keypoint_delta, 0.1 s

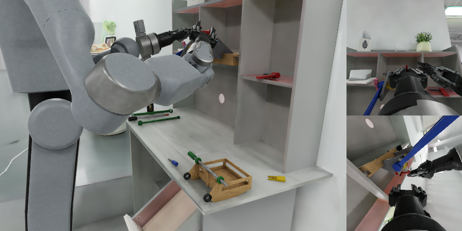R 116 -44 985, 18 -45 87, -92 -39 -2, 45. L 97 -38 1043, 88 -28 38, 39 0 -92, 8. Camera 410, 0 28 96, 100 0 0

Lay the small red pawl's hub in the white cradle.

R500500500496498499504501500 L501507500497500507503500492
